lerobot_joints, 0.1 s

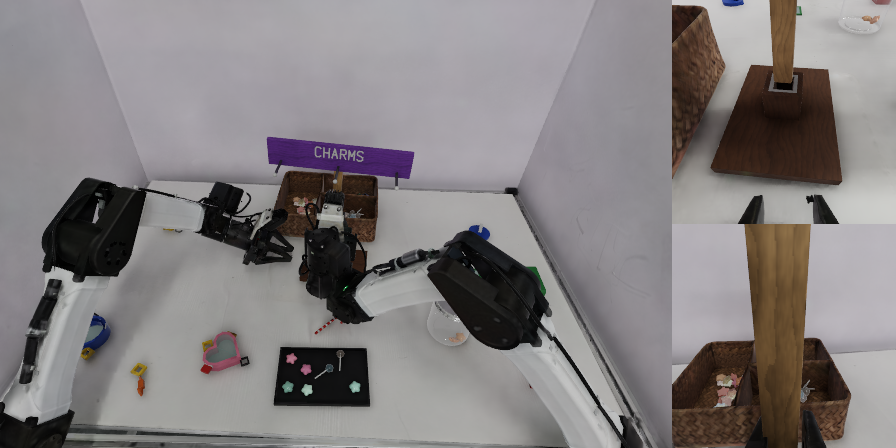R joints 55 139 89 50 62 1, 450 -12 160, 99 -12 0, -12 -99 -2, 16. L joints -18 139 95 -14 59 53, 454 100 47, -1 -90 -43, -100 1 0, 28. Camera -163 -11 691, 75 0 -67, 2 -100 2
{"right_j1.pos": 55.2, "right_j2.pos": 138.8, "right_j3.pos": 88.9, "right_j4.pos": 49.7, "right_j5.pos": 61.8, "right_j6.pos": 1.2, "right_grip.pos": 17, "left_j1.pos": -18.1, "left_j2.pos": 138.6, "left_j3.pos": 95.5, "left_j4.pos": -13.8, "left_j5.pos": 59.4, "left_j6.pos": 52.7, "left_grip.pos": 30}

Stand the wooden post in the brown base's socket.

{"right_j1.pos": 55.1, "right_j2.pos": 140.6, "right_j3.pos": 88.8, "right_j4.pos": 50.8, "right_j5.pos": 61.6, "right_j6.pos": 0.4, "right_grip.pos": 0, "left_j1.pos": -18.1, "left_j2.pos": 138.6, "left_j3.pos": 95.5, "left_j4.pos": -13.8, "left_j5.pos": 59.4, "left_j6.pos": 52.7, "left_grip.pos": 29}
